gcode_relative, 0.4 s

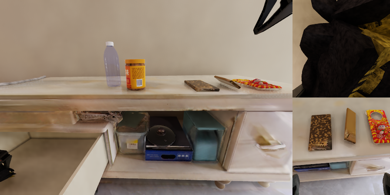R 296 -269 167, 81 -6 -59, -7 -100 0, 97. L 315 564 -290, 18 12 -98, 98 -2 18, 54. Camera 54 -6 105, 95 3 -32, 3 -100 -2

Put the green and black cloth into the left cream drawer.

T1 G91 G1 X0.0 Y0.0 Z0.0 A0.0 B0.0 C0.0 S97.5
T2 G91 G1 X0.7 Y0.7 Z0.0 A0.1 B-0.1 C-0.1 S98.0
